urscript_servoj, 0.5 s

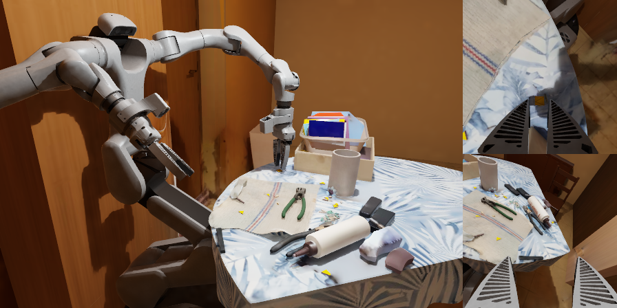R joints -139 -61 64 -166 113 -62 -56, 369 -271 191, 76 0 -65, 30 -89 34, 119. L joints -23 51 131 -93 -6 -9 -63, 510 270 30, 0 1 -100, -70 71 1, 35. Camera 729 -915 510, -32 88 -34, 94 34 0
servoj([-2.4342, -1.0653, 1.1256, -2.9054, 1.9790, -1.0868, -0.9806]) # right
rq_move(3) # right
servoj([-0.4100, 0.8951, 2.2828, -1.6215, -0.1026, -0.1650, -1.0986]) # left
rq_move(180) # left

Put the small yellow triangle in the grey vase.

servoj([-0.4278, 0.8810, 2.3230, -1.6391, -0.1400, -0.1042, -1.0745]) # left
